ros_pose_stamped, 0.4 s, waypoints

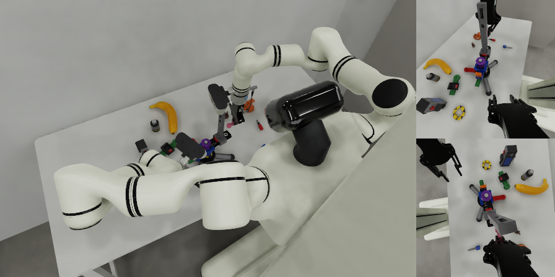R 359 -67 152, 6 -2 -100, 99 -15 7, 10. L 230 162 117, 15 -40 -91, -94 -35 0, 44. Camera -176 348 1035, 48 -27 -83, -49 -87 0
right_pose: {position: {x: 0.3585, y: -0.0669, z: 0.1521}, orientation: {x: 0.758, y: 0.652, z: 0.018, w: 0.028}}
right_gripper: {position: 0.0095}
left_pose: {position: {x: 0.2305, y: 0.1618, z: 0.1172}, orientation: {x: 0.801, y: -0.557, z: 0.180, w: 0.122}}
left_gripper: {position: 0.0438}

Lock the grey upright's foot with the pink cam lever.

right_pose: {position: {x: 0.3514, y: -0.0510, z: 0.1587}, orientation: {x: 0.688, y: 0.726, z: -0.006, w: 0.015}}
right_gripper: {position: 0.0000}
left_pose: {position: {x: 0.2305, y: 0.1618, z: 0.1172}, orientation: {x: 0.802, y: -0.556, z: 0.180, w: 0.123}}
